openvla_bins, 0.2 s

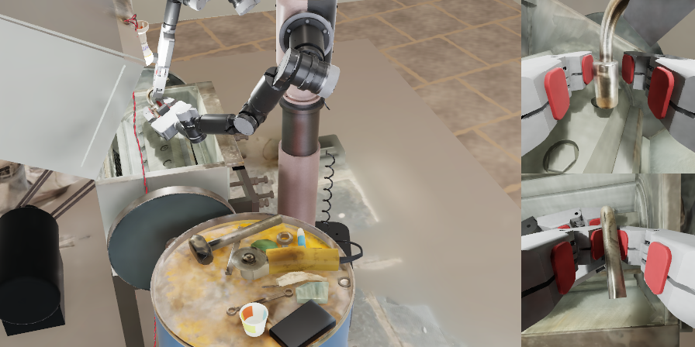R -393 -297 2450, -25 80 54, -13 -58 81, 14. L -411 -257 2485, -49 -32 81, 75 -63 20, 43. Base. Head 14 58. Camera 1378, 0 -79 -61

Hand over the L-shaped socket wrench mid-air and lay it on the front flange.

128 128 128 128 128 128 34 128 129 126 128 128 128 103 128 128 128 128 128
